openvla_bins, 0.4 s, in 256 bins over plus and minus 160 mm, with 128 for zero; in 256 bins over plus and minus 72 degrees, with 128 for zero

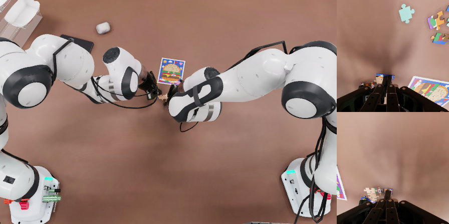R -7 -34 1379, -42 25 87, 3 97 -26, 0. L -42 -86 1398, 42 31 85, -6 -93 36, 0. Camera 1302, 0 -34 -94

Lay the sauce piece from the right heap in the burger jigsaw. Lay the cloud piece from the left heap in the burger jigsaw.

133 120 112 121 127 125 0 122 121 113 129 128 128 1
